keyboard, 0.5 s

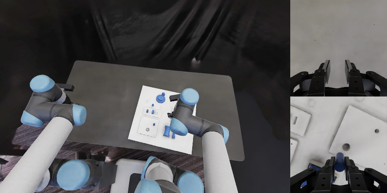R 200 864 287, 0 100 1, 98 -1 19, 15. L -396 812 309, 1 100 0, 100 -1 -10, 25. Camera 951, 2 90 44, 100 -2 0

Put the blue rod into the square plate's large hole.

R> a125 r9 s48 q1 x14 L> x1
